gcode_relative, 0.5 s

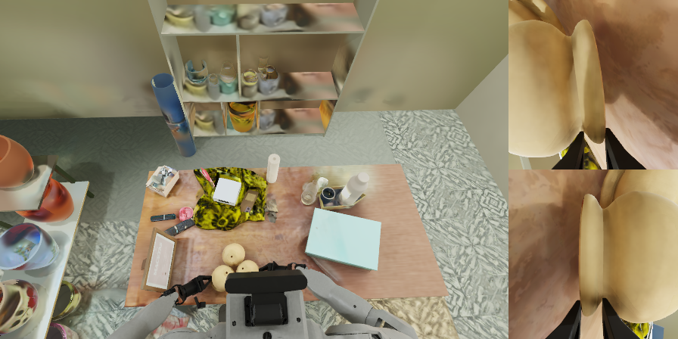R 293 -19 54, 14 87 -48, 22 44 87, 17. L 264 235 53, 42 -75 -51, -11 52 -85, 17. Camera 80 36 1452, 50 -3 -87, -4 -100 1

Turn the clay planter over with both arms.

T1 G91 G1 X6.1 Y-0.2 Z16.5 A5.0 B13.6 C-7.1 S12.0
T2 G91 G1 X3.3 Y-1.8 Z14.7 A-8.3 B10.9 C7.2 S12.0
